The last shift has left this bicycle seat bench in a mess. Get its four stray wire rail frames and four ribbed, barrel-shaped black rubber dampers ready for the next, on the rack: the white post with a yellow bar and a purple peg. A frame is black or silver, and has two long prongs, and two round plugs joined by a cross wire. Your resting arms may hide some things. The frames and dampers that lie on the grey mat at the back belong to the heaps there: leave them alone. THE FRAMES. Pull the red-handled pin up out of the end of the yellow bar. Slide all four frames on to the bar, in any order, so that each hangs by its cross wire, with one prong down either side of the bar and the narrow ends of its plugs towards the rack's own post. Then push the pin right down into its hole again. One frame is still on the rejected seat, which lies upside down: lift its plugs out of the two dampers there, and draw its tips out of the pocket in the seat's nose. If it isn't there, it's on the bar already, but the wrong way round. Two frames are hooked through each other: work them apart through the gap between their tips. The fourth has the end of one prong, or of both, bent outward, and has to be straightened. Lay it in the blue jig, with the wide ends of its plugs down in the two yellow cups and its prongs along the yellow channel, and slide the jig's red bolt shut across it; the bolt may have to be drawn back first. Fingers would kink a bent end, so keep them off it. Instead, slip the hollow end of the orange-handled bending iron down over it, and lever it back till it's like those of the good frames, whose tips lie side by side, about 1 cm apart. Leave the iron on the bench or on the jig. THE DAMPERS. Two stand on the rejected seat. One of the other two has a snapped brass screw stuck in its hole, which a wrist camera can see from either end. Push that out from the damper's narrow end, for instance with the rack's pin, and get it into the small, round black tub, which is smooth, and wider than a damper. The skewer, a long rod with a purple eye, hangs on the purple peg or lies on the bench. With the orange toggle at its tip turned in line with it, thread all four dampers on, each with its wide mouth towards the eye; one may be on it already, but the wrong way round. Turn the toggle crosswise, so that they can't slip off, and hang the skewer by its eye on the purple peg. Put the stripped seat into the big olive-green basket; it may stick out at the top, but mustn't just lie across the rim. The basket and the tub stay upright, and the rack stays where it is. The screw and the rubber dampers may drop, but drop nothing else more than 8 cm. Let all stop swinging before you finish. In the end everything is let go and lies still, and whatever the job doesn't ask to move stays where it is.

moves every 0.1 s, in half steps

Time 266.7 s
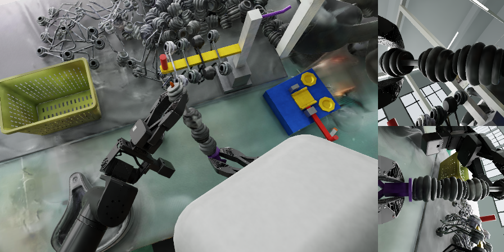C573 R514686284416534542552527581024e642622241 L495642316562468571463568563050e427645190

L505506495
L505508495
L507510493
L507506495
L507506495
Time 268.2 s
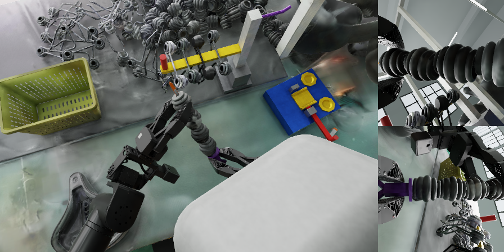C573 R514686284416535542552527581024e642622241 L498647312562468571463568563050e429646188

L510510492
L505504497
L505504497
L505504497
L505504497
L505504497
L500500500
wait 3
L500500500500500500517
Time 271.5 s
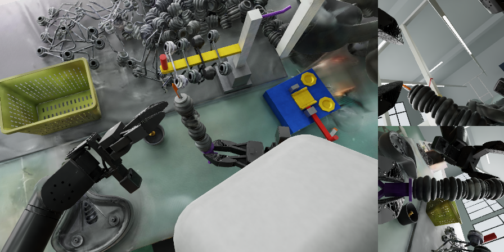C573 R509689288401504511512540591024e631636244 L487631302582462543502577564065e411631196

R496506509498492508490 L505484517499510496500
R496504507499494506490 L503484515499508496500
R497504506501496506490 L502488513498506498500
R497502504501496506490 L502490511500506498500
R497504506 L502488511501504496500
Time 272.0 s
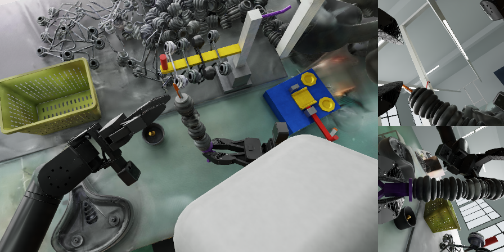C573 R508690289400499506505541591024e626640245 L488628305583460538508577563065e412632202

R497502506499498504490 L502490511498504498500
R497502504499496506490 L502490509498506498500
R499504504 L500492508
R499502504 L499494504
hold
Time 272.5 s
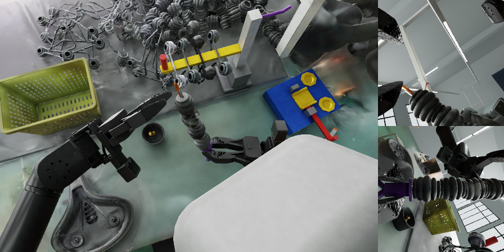C573 R508690289400497504502541591024e625641246 L489627306584460536511578562065e412633204

hold
hold
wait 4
L511494506500498498500
L520488514499496496500
L517486516
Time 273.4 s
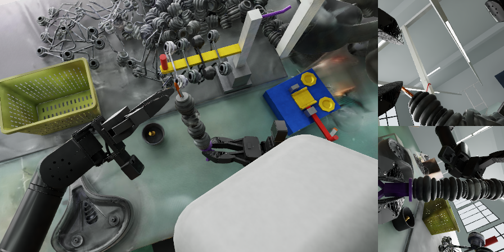C573 R507690289400496504502541591024e624641246 L490625308583458538511578562065e413634205

L511488516
L504488519
L502488519
L504494519
L506496522
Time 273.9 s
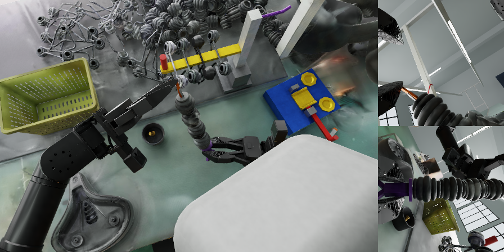C573 R508690290400496504502541591024e624641246 L492623312583458538511578562065e415635209

L509504518
L511510514
L515516509
L515516507
L513516505
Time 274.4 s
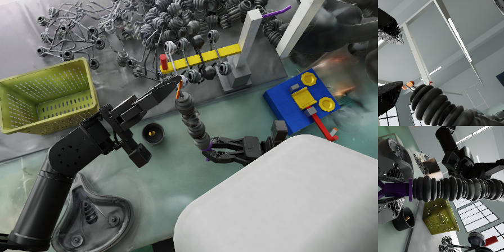C573 R507690289400497504502541591024e624641246 L494625315582458538511578562065e417637212

L511514504
L507510504
L504504501
L498496502
L491488504
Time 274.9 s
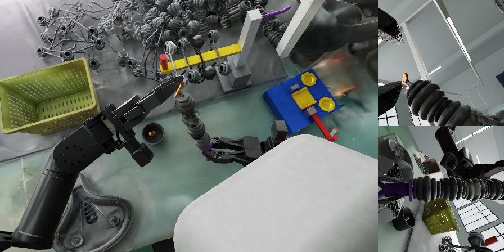C573 R507690289400497504502541591024e624641246 L495626316583458538512578562065e418637213

L482492500
L478500498
L478504498
L482506497
L484504497
